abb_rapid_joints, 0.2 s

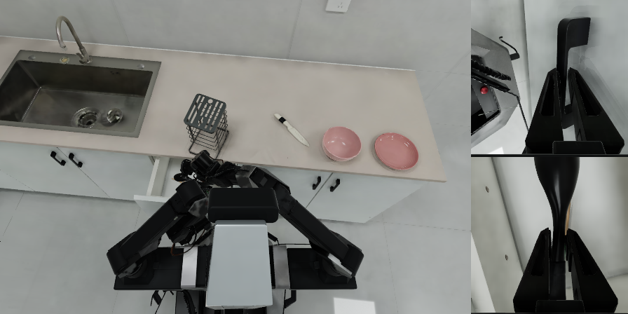R joints 57 157 -111 12 7 -14, 318 158 -50, 22 52 -82, 94 -33 4, 12. L joints -59 148 -8 -63 36 -141, 191 206 -127, 56 17 -81, 83 -8 55, 8. Camera -134 22 988, 48 -2 -88, -1 -100 2
T_ROB_R: MoveAbsJ [57.2,156.8,-111.3,11.5,7.5,-14.2], vmax, fine, tool0;
T_ROB_R: g_MoveTo 11.6;
T_ROB_L: MoveAbsJ [-59.3,148.3,-8.5,-62.6,35.7,-140.7], vmax, fine, tool0;
T_ROB_L: g_MoveTo 8.5;

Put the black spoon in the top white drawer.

T_ROB_R: MoveAbsJ [56.6,163.5,-115.5,10.2,7.7,-14.7], vmax, fine, tool0;
T_ROB_R: g_MoveTo 0.0;
T_ROB_L: MoveAbsJ [-59.0,148.6,-8.7,-62.1,35.0,-140.4], vmax, fine, tool0;
T_ROB_L: g_MoveTo 0.0;
